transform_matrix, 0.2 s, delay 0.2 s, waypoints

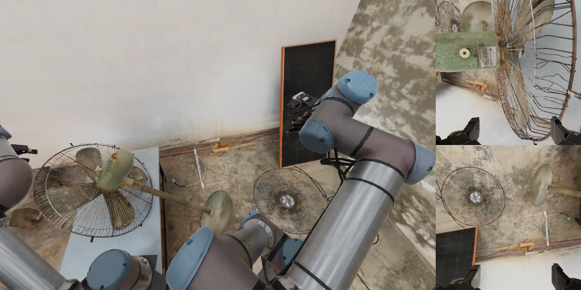R 375 -367 803, 47 1 -88, 1 100 2, 88. L 528 911 560, 44 -47 -77, -11 82 -56, 88. Camera -129 -56 1294, 68 -1 -73, -4 -100 -3
right matrix: -0.882 0.006 0.471 0.375 0.015 1.000 0.015 -0.367 -0.471 0.020 -0.882 0.803; gripper: 0.088
left matrix: -0.893 -0.110 0.435 0.528 -0.329 0.821 -0.467 0.911 -0.306 -0.560 -0.770 0.560; gripper: 0.088

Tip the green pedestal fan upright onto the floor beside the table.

left matrix: -0.861 -0.114 0.495 0.495 -0.380 0.792 -0.478 0.962 -0.337 -0.600 -0.726 0.517
